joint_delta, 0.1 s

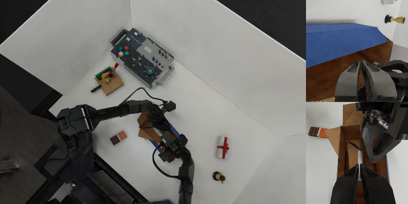R joints 22 -1 40 54 40 -98, 290 -54 177, 11 63 -77, 99 -16 1, 0. L joints -30 16 17 -49 53 9, 320 -32 171, -11 -63 -77, -12 -76 64, 0. Camera 205 -39 1269, 17 13 -98, 64 -77 1

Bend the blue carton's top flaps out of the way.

R499517505517492473500 L503511508487488521501
